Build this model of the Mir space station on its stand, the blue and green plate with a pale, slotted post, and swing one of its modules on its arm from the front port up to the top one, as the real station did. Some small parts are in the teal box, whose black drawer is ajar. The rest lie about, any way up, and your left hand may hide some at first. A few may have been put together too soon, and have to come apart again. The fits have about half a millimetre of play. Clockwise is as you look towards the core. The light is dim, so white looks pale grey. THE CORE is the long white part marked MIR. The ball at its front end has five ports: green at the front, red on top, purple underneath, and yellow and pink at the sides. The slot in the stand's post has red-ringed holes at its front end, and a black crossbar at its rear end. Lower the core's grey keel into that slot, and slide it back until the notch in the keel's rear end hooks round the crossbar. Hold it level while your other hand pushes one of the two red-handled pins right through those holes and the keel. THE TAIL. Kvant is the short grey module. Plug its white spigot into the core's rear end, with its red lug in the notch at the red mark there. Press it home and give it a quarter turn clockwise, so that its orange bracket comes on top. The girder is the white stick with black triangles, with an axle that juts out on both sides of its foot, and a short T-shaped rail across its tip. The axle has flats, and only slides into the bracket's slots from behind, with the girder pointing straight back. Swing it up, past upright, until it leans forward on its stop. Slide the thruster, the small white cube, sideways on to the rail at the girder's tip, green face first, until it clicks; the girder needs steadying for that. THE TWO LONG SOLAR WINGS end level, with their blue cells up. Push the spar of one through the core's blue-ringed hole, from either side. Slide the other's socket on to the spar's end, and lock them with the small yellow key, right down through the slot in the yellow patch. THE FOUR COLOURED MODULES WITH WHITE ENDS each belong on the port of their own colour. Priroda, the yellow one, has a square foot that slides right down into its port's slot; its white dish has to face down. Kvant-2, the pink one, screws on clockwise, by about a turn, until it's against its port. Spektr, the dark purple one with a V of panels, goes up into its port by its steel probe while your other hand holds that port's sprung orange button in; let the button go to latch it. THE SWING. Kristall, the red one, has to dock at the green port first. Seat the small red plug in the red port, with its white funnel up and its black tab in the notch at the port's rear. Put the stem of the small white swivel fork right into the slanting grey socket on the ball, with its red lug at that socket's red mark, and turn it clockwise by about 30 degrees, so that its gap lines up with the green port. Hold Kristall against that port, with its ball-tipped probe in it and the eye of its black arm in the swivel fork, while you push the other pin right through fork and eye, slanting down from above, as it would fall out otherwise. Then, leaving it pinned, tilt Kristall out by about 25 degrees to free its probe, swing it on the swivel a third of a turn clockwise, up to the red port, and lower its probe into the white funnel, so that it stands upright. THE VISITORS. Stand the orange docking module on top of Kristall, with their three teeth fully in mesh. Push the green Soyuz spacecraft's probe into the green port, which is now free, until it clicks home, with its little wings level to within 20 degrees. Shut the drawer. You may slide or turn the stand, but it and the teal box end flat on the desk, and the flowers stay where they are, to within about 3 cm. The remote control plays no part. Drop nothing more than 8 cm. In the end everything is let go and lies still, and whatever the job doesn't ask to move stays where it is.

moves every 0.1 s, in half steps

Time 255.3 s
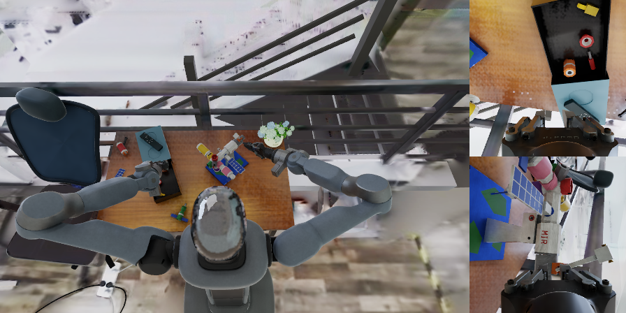C561 R511792428423533554470406516018e621719332 L413794406497576565401508487027e365684303

L450504498499506506500
L438508495497514506500
L420512493495514507500
L448504500497506506500
L448504498495506505500e503494478
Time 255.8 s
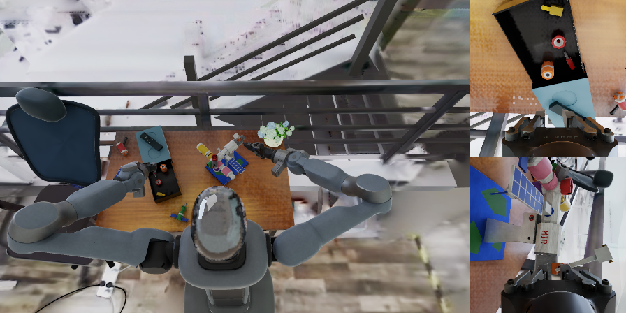C561 R511792428423533554470406516018e621719332 L401796405501578563400503498027e364683294

L438508495491512505500e507488477
L416510496491512507500
L441502501495506507500
L442506497493504507500
L436510493489510505500
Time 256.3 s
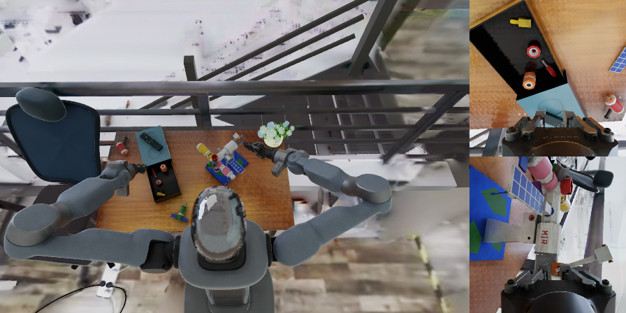C561 R511792428423533554470406516018e621719332 L388799403504582556400499508027e366680291

L416510494487512507500
L441502501493506505500
L442506499491504507500
L437514491485510506500
L418510494485510506500
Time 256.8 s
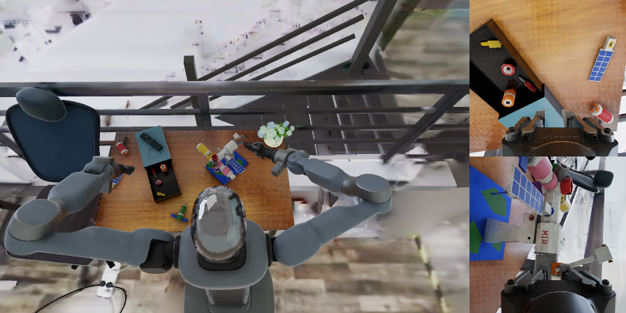C561 R511792428423533554470406516018e621719332 L373802401505588547402496518027e367678294

L444502499491504505500
L444504499489504505500
L438508495483510504500
L416508496481508506500
L443502501489502505500
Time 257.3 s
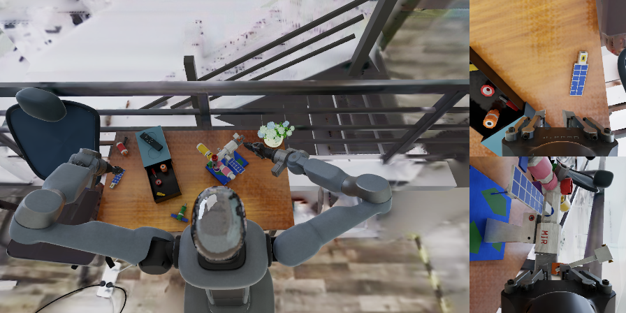C561 R511792428423533554470406516018e621719332 L358805399506594534403496525027e368678302

L443502501489502505500e515492544
L438508495481506504500e521492565
L416508496477504507500
L445504502487502505500
L449514502485500504500
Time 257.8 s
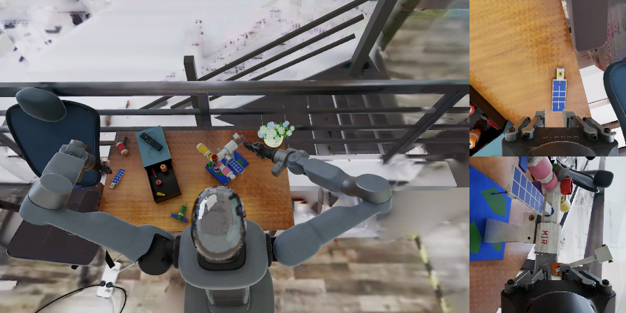C561 R511792428423533554470406516018e621719332 L346807397504598521404498529027e371678313

L446530496473502503500e524526591
L446526498477502503500e526524590
L463538504479500504500
L484554500477498503500
L492554501480500502500
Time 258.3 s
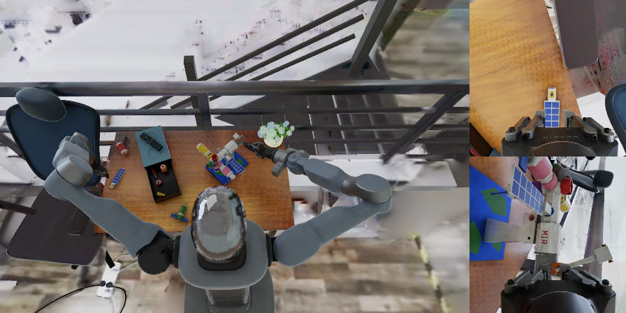C561 R511792428423533554470406516018e621719332 L338818395503600500405503530027e376687333

L494532503488500501500
L492526503494500503500e520520539
L498526504e520514535
L496528498
L494522497
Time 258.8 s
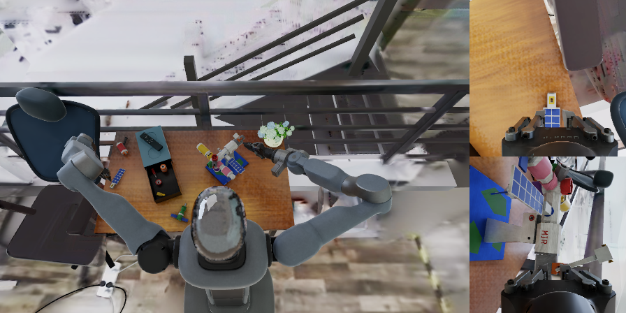C561 R511792428423533554470406516018e621719332 L337826394503600493405505530027e379693342

L498516502498498500500
L502514504
L500512504
L500510504e512506518
L500512504e514506518
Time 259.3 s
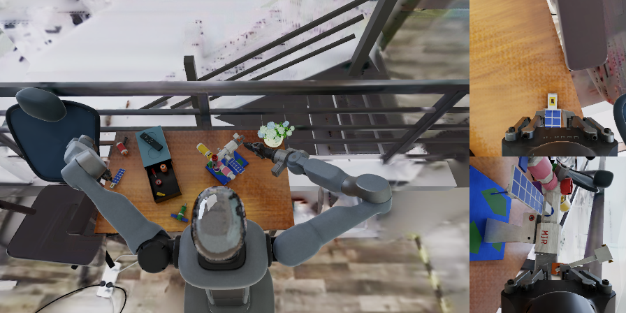C561 R511792428423534554470406516018e621719332 L338830394504600493404506529027e380696344

L496510500
L496508500
L498502504
L498500504
L498500504
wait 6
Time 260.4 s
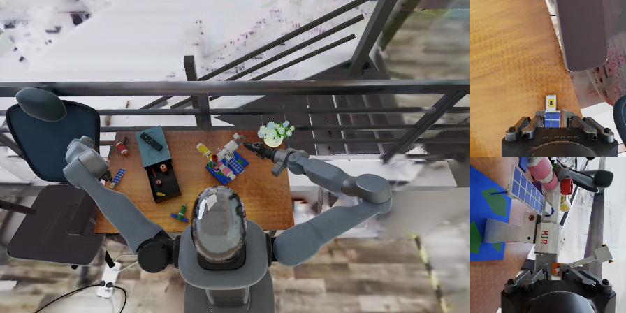C561 R511792428423534554470406516018e621719332 L337831394503600493404505529027e381697346

L502514500
L504526498
L505530495
L503524494500500498500
L500514496
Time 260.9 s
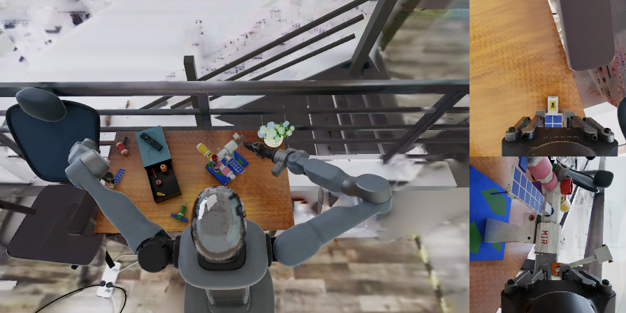C561 R511792428423534554470406516018e621719332 L338836394503600493405505529027e380700347

L500512498
L500512500
L500514496
L500512498
L500512498
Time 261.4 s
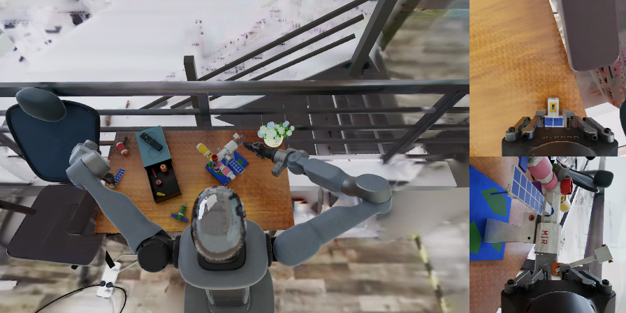C561 R511792428423534554470406516018e621719332 L338839393503600493405505529027e380701347

L500512498
L498508498
L500504498500500500472e505504507
L500502500500500500472e505502507
L498500496498500500482
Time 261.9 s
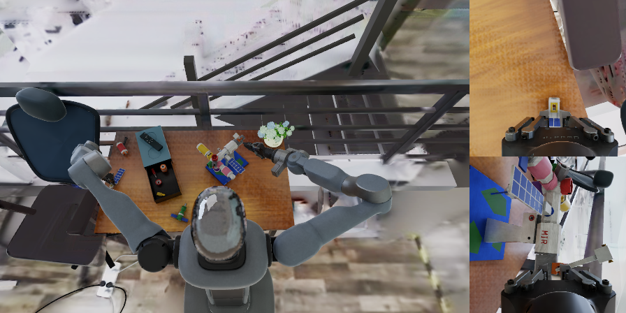C561 R511792428423534554470406516018e621719332 L338841394504600493405505529017e381703348

L498500496498500500483
L498500496498500500483
L500500496
L501502494
L501502494
L498502496
L498502496
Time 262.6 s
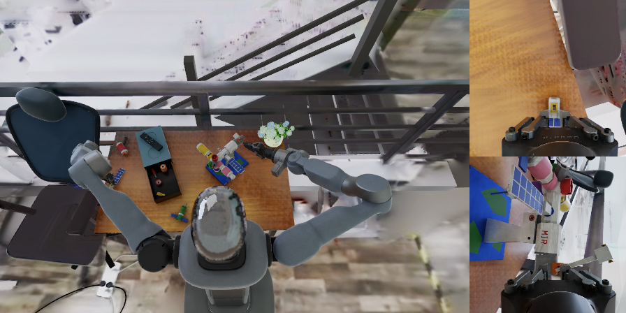C561 R511792428423534554470406516018e621719332 L338840394504600493405506529017e381702348

L501502494
L501502494
L501502494
L501500494
L501500494
L501502494
L501502494
L501500494
L501500494
L501502494
L501502494
L501500494
L501500494
L501502494
L501502494
L501500494
L501500494
L501502494
L501502494
L501500494
L501500494
R495508477505490511518 L501472494
R487518452508478521518 L501444494502500500490
R494534447505478523513 L500426504510498499490
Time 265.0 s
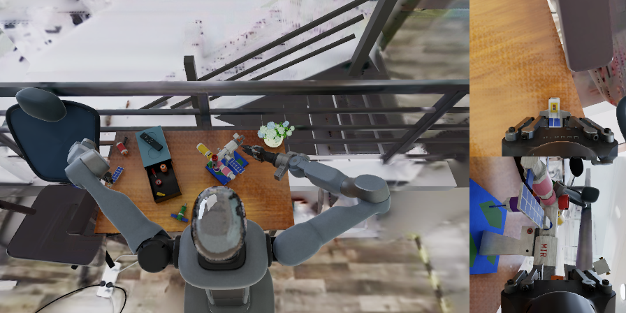C561 R509793423416525548477403510032e621721332 L338835394504600494405505529017e381699347

R495530455508480521500 L502426502516498500490
R496524467506486515500 L500446496514498500490
R497522471505488513500 L505446495514496500490
R494516467506484515500e490536513 L502438496518496500490
R494520465506482515500e488542517 L502428502520496500490
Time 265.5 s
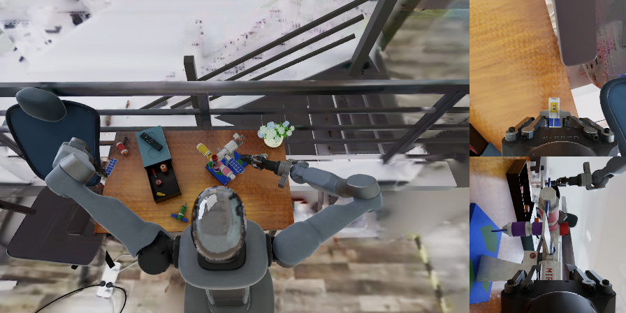C561 R507797411406506533493400500035e618729337 L337816396502599511404499527017e379682333

R500516482503492510500 L504458496512496499490
R482512498501496506500 L506456499514496500490
R460504501503496506500 L508442499518496498490
R448504500503494506500 L508428503522494499490
R474504501 L533450508520492498490
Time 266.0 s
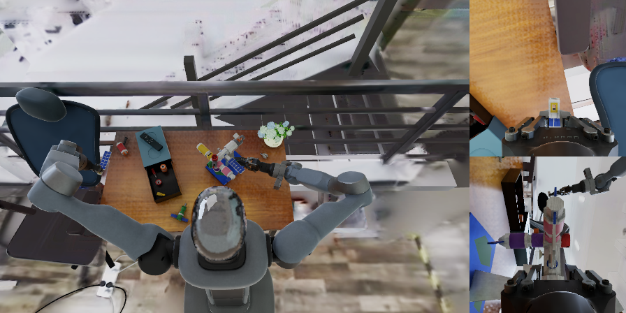C561 R500800410404500529499400498035e614735343 L337803397501597525403495523017e379672320

R494502503 L561470513518492498490
R504500502 L577478515519494496490
L577482513515492496490
L575486511513490495490
L579486515513490495490
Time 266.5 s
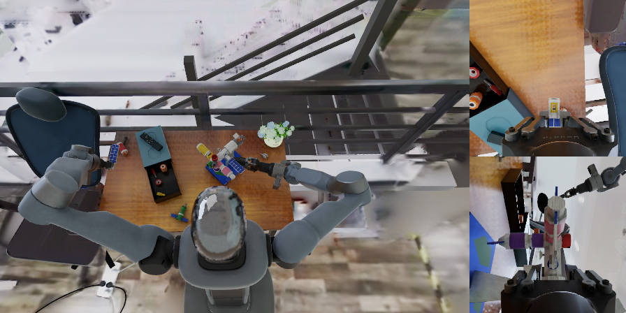C561 R499800410404500528500400497035e613735344 L354796402499591541401493512017e381665309

L553492508506494497490
L553490510506496497490
L560486517510490497490e499494476
L578482519513490495490e499494474
L555492508508496497490
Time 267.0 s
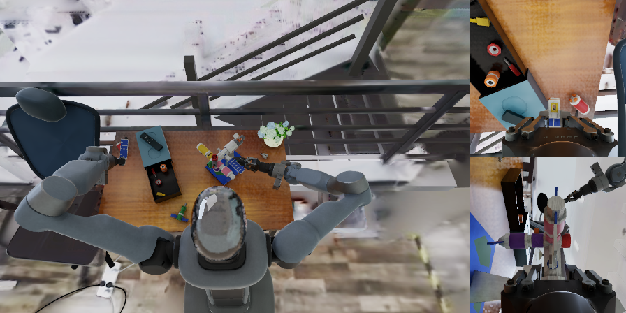C561 R500800410404499528500400497035e613735344 L367792407497587549400495504017e382663305

L551492508506496497490
L561486515508490497490
L578482521511490495490
L553492508506496497490
L551492508504494496490
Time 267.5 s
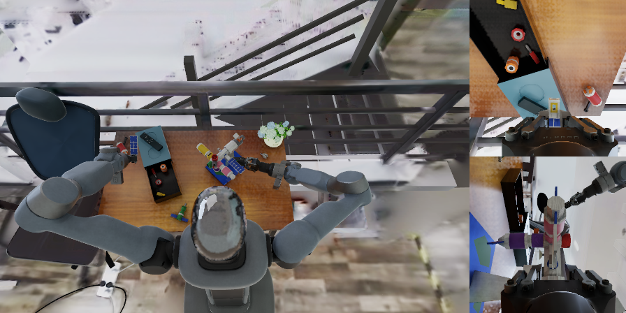C561 R500800410404499528500400497035e613735344 L379790410496584554400497496017e383662304

L559486515506488497490
L578484519507490495490
L551494508502496496490e498504504
L549492510502496496490e497504508
L559488513503488494490
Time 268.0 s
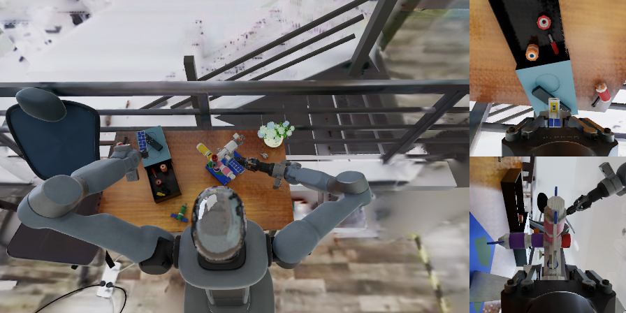C561 R500800410404499528500400497035e613735344 L393786415492581558401502485017e384661306

L577484517503488494490
L549492510502496496490
L549494510502494496490e504504519
L559490515501488494490
L578486519501490492490
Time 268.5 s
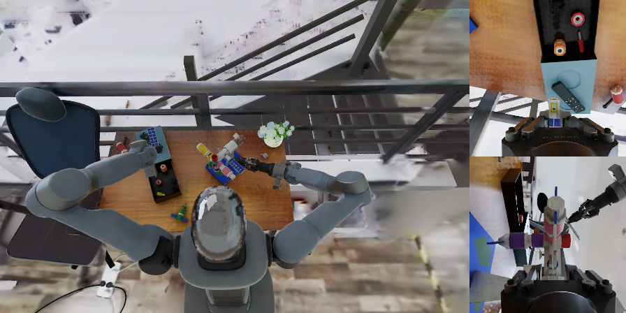C561 R500800410404499528500400497035e613735344 L408782418490580559403507475017e388661313

L545490511500494496490
L545490513500494498490
L556486517498488496490
L574482523499488494490e524500539
L542488517500494496490e507504523
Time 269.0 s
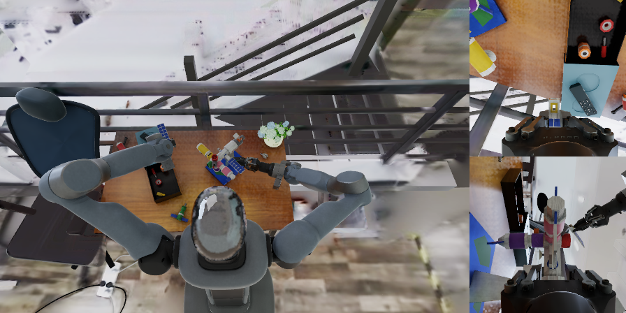C561 R500800410404499528500400497035e613735344 L422779422488581557407511466017e394660321

L545488515498494496490
L556486517497490494490
L573480527497490492490
L540488517498492496490
L542486519496494496490
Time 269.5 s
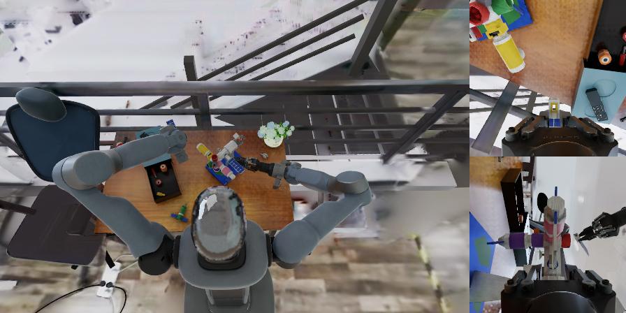C561 R500800410404499528500400497035e613735344 L433777426488583554410514459017e399659327

L556486517493490493490
L571478526493490493490
L542486519496494496490e515508526
L542486519496494496490e513512526
L556488517493488493490
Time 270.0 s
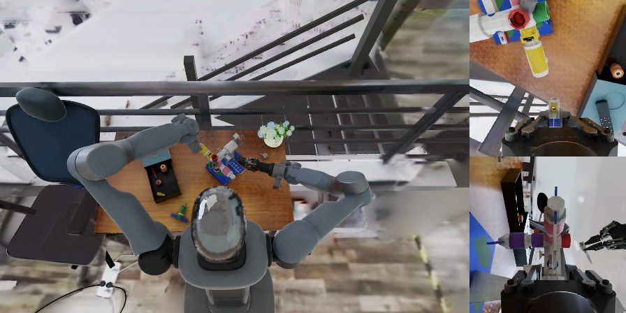C561 R500800410404499528500400497035e613735344 L447774429488588546415515449017e407660335

L573478527493490491490
L542484521497494494490
L542486521495494493490
L556488517489490493490
L573478527491490493490e529528548
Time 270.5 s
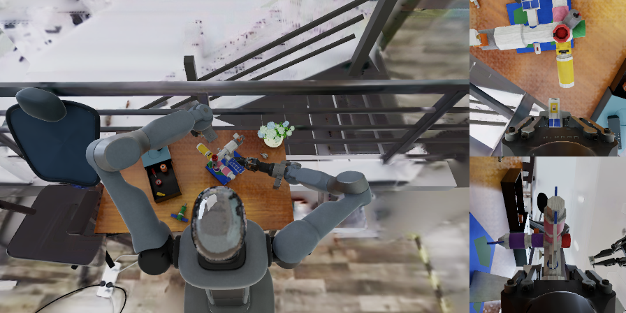C561 R500800410404499528500400497035e613735344 L460771432490592539420516442017e415662342

L542484521496494496490e504528533
L534518516487494490490
L533548510475492489490
L527540513483494492490
L513542512487496494490e495552542
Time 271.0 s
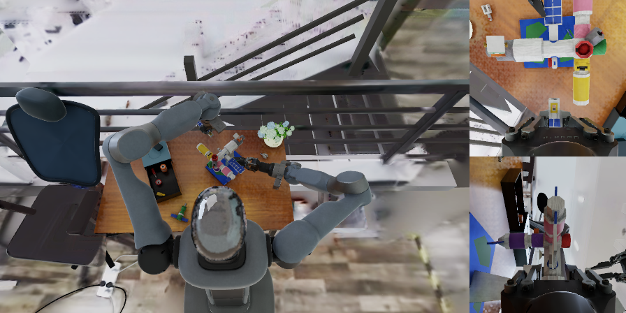C561 R500800410404499528500400497035e613735344 L470777435494596526425513435017e419671353

L505558505483498492490e487562545
L500578502479496491490
L498544504489496495490
L500542504489496495490
L502550502487498494490e497552528
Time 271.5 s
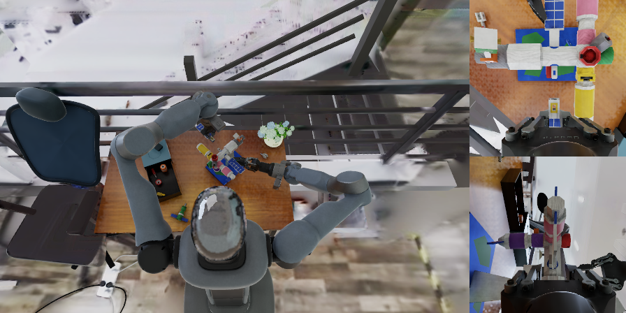C561 R500800410404499528500400497036e613735344 L471791435500599511428507432017e418684362

L500556500486498496490e497556530
L504542502489496495490
L500526504493496495490
L509514495
L513506489
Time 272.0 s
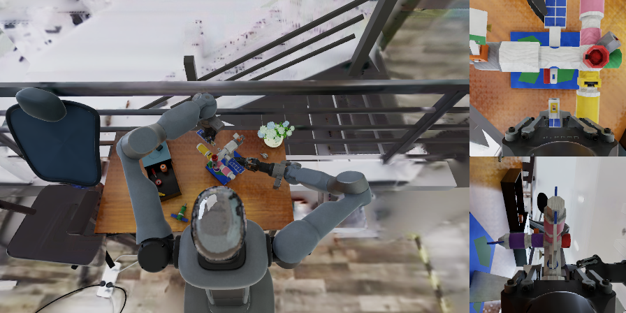C561 R500800410404499528500400497036e613735344 L471800435502600504429504429017e418692366

L516506486498502500490
L516504488
L513504489
L509504489
L511502491e494510501
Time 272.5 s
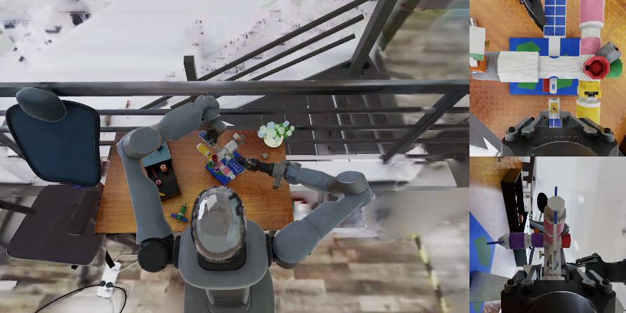C561 R500800410404499528500400497036e613735344 L474801432502600503429503430017e419692366

L511502491498500498490e494510503
L507504493
L500502496
hold
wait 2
R485500506
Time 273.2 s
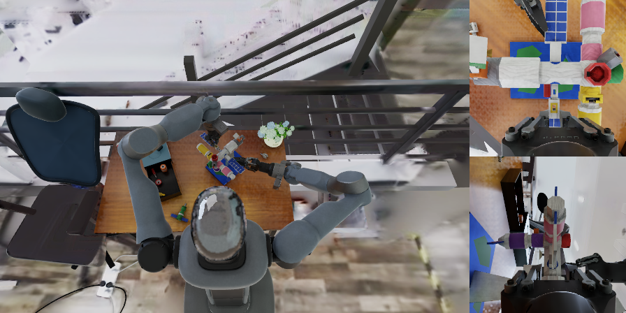C561 R499800410404499529500400497036e613735344 L475801431503600502429503430017e418694367

R473500511498500502500
R467502510
R477504509498498502500
R487502507
R489502505
